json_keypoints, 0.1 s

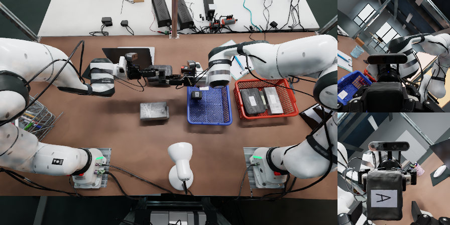R 406 81 260, 2 100 1, 70 -1 -72, 82. L 432 81 290, -1 -100 0, -70 1 71, 54. Camera -11 34 933, 32 2 -95, 0 -100 -2
{"right": {"points": [404.2, -38.7, 259.8, 370.3, 81.7, 297.0, 441.8, 80.9, 223.7]}, "left": {"points": [433.7, 200.8, 289.9, 406.5, 81.0, 315.8, 458.3, 80.6, 263.4]}}

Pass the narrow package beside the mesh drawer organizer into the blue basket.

{"right": {"points": [402.8, -41.7, 262.9, 368.6, 78.8, 299.5, 441.1, 77.8, 227.3]}, "left": {"points": [433.7, 200.8, 289.9, 420.4, 80.9, 301.7, 444.4, 80.7, 277.6]}}
